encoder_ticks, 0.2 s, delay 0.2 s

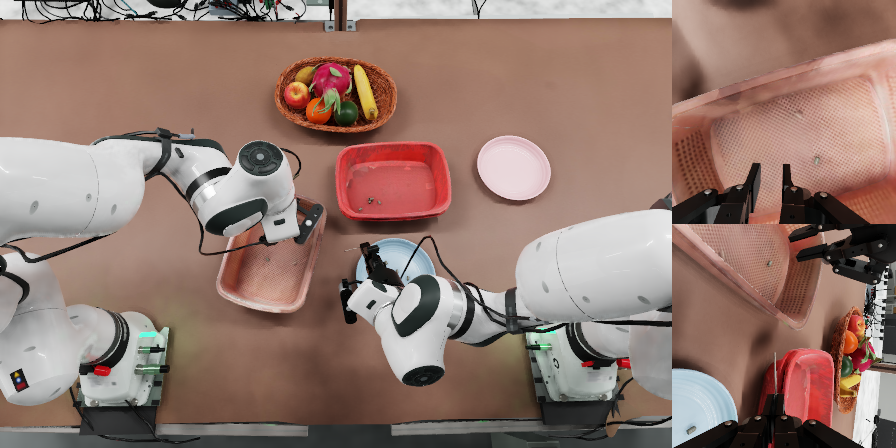R joints 72 9 14 -142 -86 127 53, 190 -46 135, 79 21 -58, 56 15 82, 4. L joints -64 2 6 -146 0 146 62, 242 147 107, -2 1 -100, -85 52 3, 22. Camera -89 23 1049, 35 0 -94, -1 -100 0
2867,2145,2208,431,1068,3496,2649,4,1320,2067,2116,391,2046,3715,2754,22

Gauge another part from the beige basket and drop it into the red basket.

2867,2145,2208,431,1068,3496,2649,0,1325,2008,2116,250,2084,3815,2840,22
